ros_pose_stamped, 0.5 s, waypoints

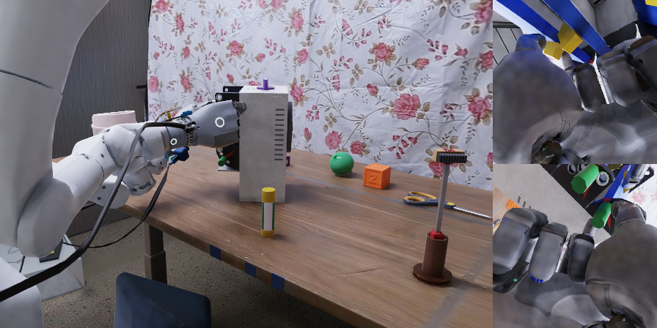R 458 8 227, 80 56 -20, -57 82 5, 26, tips -57 -150 229, -54 -183 228, -25 -142 131, -7 -151 124, 12 -154 121. L 531 80 230, 57 -77 28, 81 59 0, 25, tips -54 147 226, -53 181 226, -20 145 129, -1 149 124, 18 154 119. Camera -250 -674 394, 72 63 -28, 66 -75 0
right_pose: {position: {x: 0.4583, y: 0.0084, z: 0.2271}, orientation: {x: -0.215, y: 0.746, z: 0.206, w: 0.596}}
right_gripper: {position: 0.0260}
right_thumb: {thumb_x: -0.0574, thumb_y: -0.1499, thumb_z: 0.2291}
right_index: {index_x: -0.0543, index_y: -0.1826, index_z: 0.2284}
right_middle: {middle_x: -0.0254, middle_y: -0.1423, middle_z: 0.1309}
right_ring: {ring_x: -0.0071, ring_y: -0.1506, ring_z: 0.1237}
right_little: {little_x: 0.0123, little_y: -0.1544, little_z: 0.1208}
left_pose: {position: {x: 0.5314, y: 0.0804, z: 0.2303}, orientation: {x: 0.270, y: 0.534, z: -0.363, w: 0.714}}
left_gripper: {position: 0.0251}
left_thumb: {thumb_x: -0.0536, thumb_y: 0.1471, thumb_z: 0.2261}
left_index: {index_x: -0.0527, index_y: 0.1807, index_z: 0.2261}
left_middle: {middle_x: -0.0203, middle_y: 0.1454, middle_z: 0.1290}
left_ring: {ring_x: -0.0010, ring_y: 0.1487, ring_z: 0.1235}
left_little: {little_x: 0.0180, little_y: 0.1536, little_z: 0.1187}

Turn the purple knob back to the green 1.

right_pose: {position: {x: 0.4254, y: -0.0235, z: 0.2392}, orientation: {x: -0.274, y: 0.728, z: 0.207, w: 0.593}}
right_gripper: {position: 0.0285}
right_thumb: {thumb_x: -0.0575, thumb_y: -0.1498, thumb_z: 0.2292}
right_index: {index_x: -0.0540, index_y: -0.1818, index_z: 0.2281}
right_middle: {middle_x: -0.0255, middle_y: -0.1424, middle_z: 0.1307}
right_ring: {ring_x: -0.0070, ring_y: -0.1506, ring_z: 0.1238}
left_pose: {position: {x: 0.5216, y: 0.0937, z: 0.2272}, orientation: {x: 0.270, y: 0.533, z: -0.365, w: 0.715}}
left_gripper: {position: 0.0270}
left_thumb: {thumb_x: -0.0532, thumb_y: 0.1480, thumb_z: 0.2258}
